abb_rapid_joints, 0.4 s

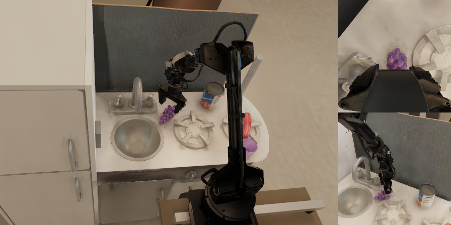R joints 7 45 3 -1 44 51, 369 43 56, -4 -4 -100, -68 -73 6, 49. Camera -200 249 763, 59 -22 -78, -13 -98 17
MoveAbsJ [7.1,45.0,3.1,-1.0,43.9,51.1], vmax, fine, tool0;
g_MoveTo 49.3;

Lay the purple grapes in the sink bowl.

MoveAbsJ [6.6,48.8,2.2,-0.9,40.1,51.0], vmax, fine, tool0;
g_MoveTo 49.6;
